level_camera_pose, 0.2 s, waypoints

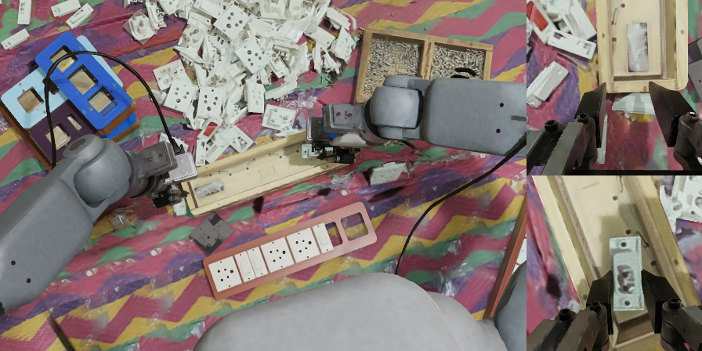R 105 1418 319, -35 94 -1, -2 1 100, 23. L -144 1383 250, 33 94 11, 31 0 -95, 36. Camera 1450, 0 98 19, 100 0 0
R526855330465594499498501600023 L464846313533594511531500405036

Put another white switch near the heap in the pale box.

R527857330466594499498500600036 L459846313533594511534500406037
